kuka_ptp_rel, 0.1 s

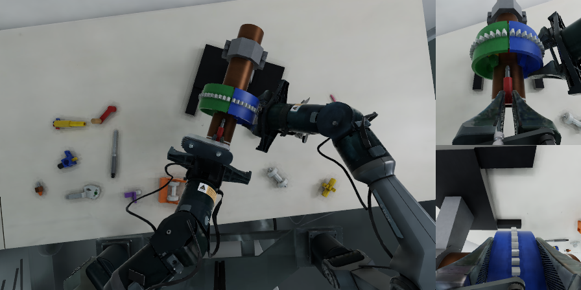R joints 15 107 -71 44 46 98, 379 -100 144, 21 55 -81, -93 36 0, 56. L joints -58 96 -70 39 38 -61, 313 -11 215, 65 -24 -72, -34 -94 1, 11. Camera 296 -17 696, 2 1 -100, -5 -100 -1

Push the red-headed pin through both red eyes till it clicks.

R: GRIP(14.4)
L: PTP_REL {A1 0.30, A2 0.44, A3 -0.50, A4 -0.19, A5 -0.13, A6 0.36}
L: GRIP(0.0)
